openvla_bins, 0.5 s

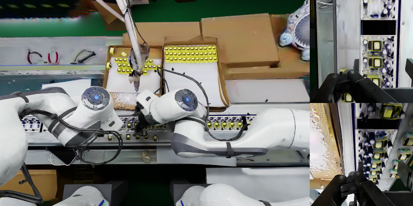R -91 84 746, -53 26 81, 2 95 -30, 57. L -231 86 754, -24 30 92, -2 -95 30, 72. Camera 762, -1 -29 -96

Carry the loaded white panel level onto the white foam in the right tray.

128 130 138 128 128 128 208 126 130 138 128 128 130 209
